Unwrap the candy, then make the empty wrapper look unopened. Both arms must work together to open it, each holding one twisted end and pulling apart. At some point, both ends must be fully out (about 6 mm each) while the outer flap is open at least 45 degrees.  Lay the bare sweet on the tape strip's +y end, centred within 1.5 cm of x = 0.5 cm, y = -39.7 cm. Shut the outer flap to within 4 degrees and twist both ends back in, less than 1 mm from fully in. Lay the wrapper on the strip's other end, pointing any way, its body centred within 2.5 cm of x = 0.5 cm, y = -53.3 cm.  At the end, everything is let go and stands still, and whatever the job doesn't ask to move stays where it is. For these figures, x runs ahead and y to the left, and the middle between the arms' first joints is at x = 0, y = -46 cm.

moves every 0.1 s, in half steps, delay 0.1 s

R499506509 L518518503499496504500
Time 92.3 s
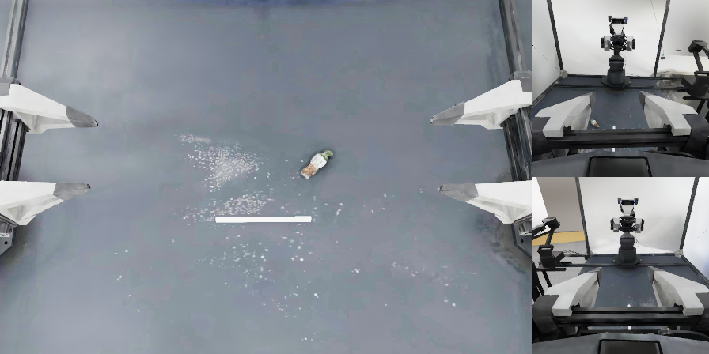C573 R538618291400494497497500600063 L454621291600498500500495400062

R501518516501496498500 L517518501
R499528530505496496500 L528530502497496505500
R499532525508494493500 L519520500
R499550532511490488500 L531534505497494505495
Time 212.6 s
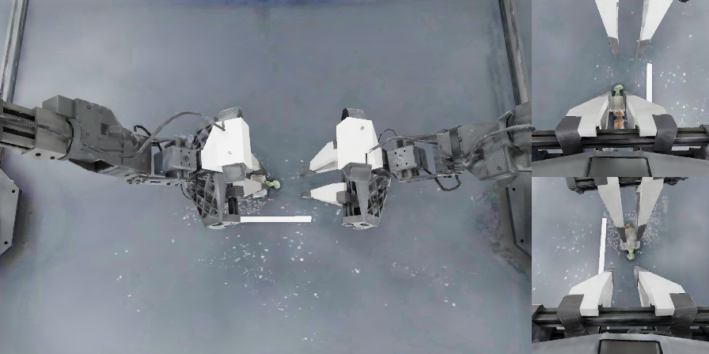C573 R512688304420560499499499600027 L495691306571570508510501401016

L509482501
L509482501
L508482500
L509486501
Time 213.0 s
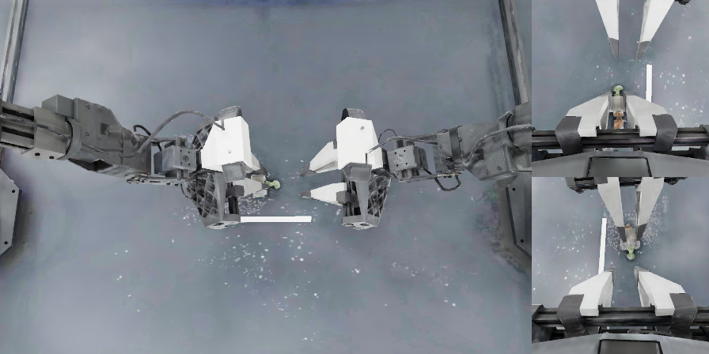C573 R512688304420560499499499600027 L495690306572569508511500401016

L506490500
L504494501
L502494501
L504494501
L504494501
L504494501
L504494501
L502494499
L504494501
L502494499
L504494501
L504496501
L502496499
L502496499
hold
L502496501
L502496501
L502496501
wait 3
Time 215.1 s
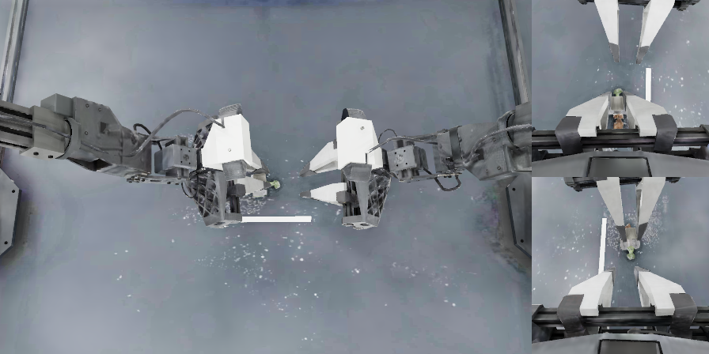C573 R512688304420560499499499600027 L496689306573568508511500401016

L502496499
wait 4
L484500490
L470500478
L450508461
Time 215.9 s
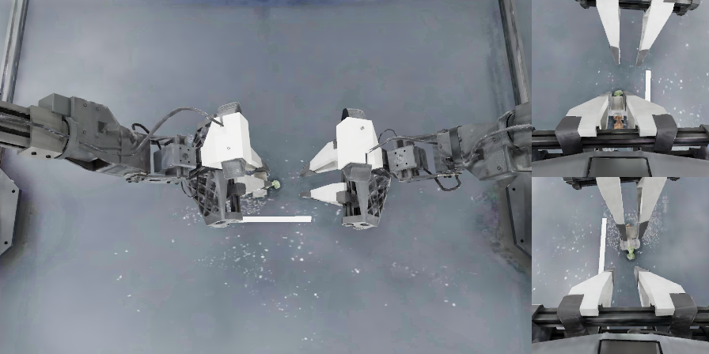C573 R512688304420560499499499600027 L495687305574567508512500401016

L437516452
L450518467
L456522472
L455528476
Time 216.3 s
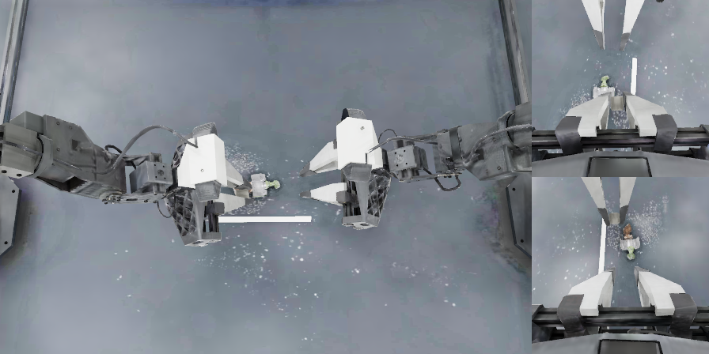C573 R512688304420560499499499600027 L489687299574567508511499401016

L457526475
L462530478
L468530483
L471532488
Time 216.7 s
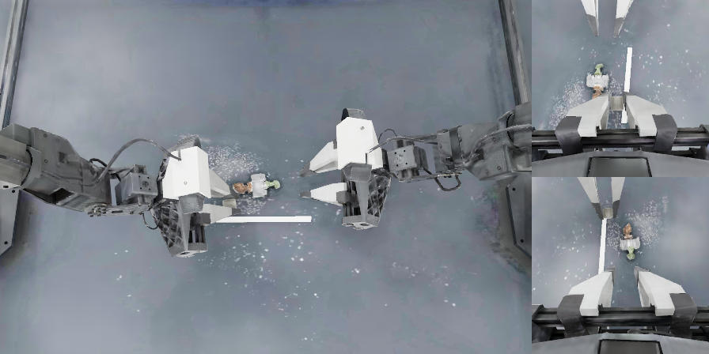C573 R512688304420560499499499600027 L484689296575566508512499401016

L473534487502502506500
L475534493502502508500
L475536493500502508500
L475540493500500508500
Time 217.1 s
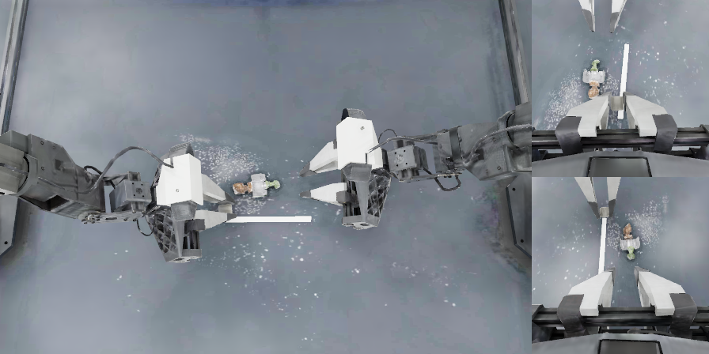C573 R512688304420560499499499600027 L483691294576565508511499401016

L474542491500502508500
L475538493500502508500
L477532494500502508500
L478530496501500510500
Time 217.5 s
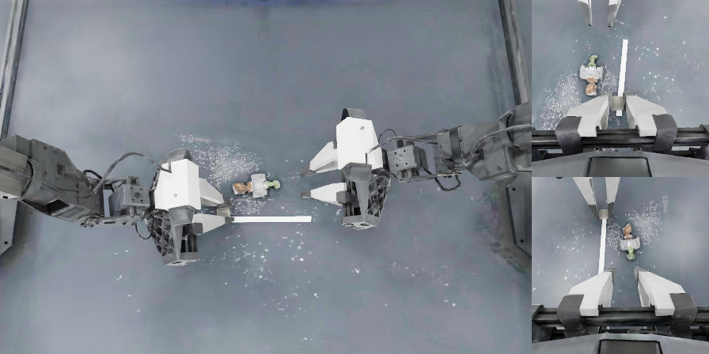C573 R512688304420560499499499600027 L482693294576565508511500401016

L480528496501500510500
L480528498501502510500
L480526498500502508500
L481526500500502508500
